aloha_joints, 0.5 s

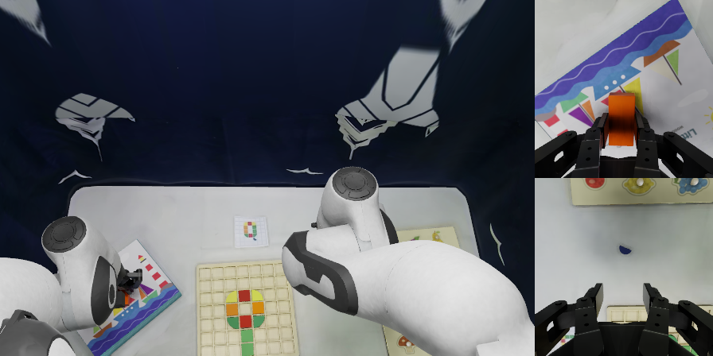R joints 6 -18 5 -168 3 150 52, 329 -173 121, 0 0 -100, -100 -2 0, 45. L joints 3 -11 10 -174 7 164 137, 293 288 66, 0 0 -100, -8 100 0, 28. Camera -9 -18 1103, 48 -3 -88, -6 -100 0
[0.057, -0.184, 0.178, -3.040, 0.119, 2.858, 2.389, 0.32, 0.106, -0.312, 0.082, -2.924, 0.049, 2.610, 0.904, 0.53]

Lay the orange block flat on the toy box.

[0.056, -0.179, 0.178, -3.035, 0.119, 2.858, 2.389, 0.63, 0.106, -0.312, 0.082, -2.924, 0.049, 2.610, 0.904, 0.52]
